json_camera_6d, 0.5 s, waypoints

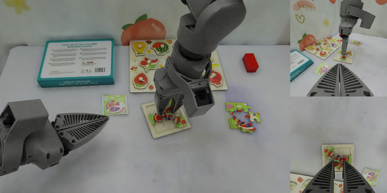R 57 35 635, -12 49 86, -95 20 -25, 26. L -94 56 538, 70 -16 70, 58 70 -43, 0. Camera 584, 3 -54 -84
{"right": {"position": [0.057, 0.035, 0.635], "rotation": [0.298, 0.845, -0.444, -0.947, 0.202, -0.251], "gripper": 0.026}, "left": {"position": [-0.094, 0.056, 0.538], "rotation": [0.418, -0.700, -0.579, 0.577, 0.696, -0.426], "gripper": 0.000}}

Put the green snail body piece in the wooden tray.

{"right": {"position": [0.056, 0.039, 0.640], "rotation": [0.299, 0.845, -0.444, -0.947, 0.203, -0.251], "gripper": 0.024}, "left": {"position": [-0.094, 0.055, 0.538], "rotation": [0.419, -0.701, -0.578, 0.578, 0.696, -0.425], "gripper": 0.000}}
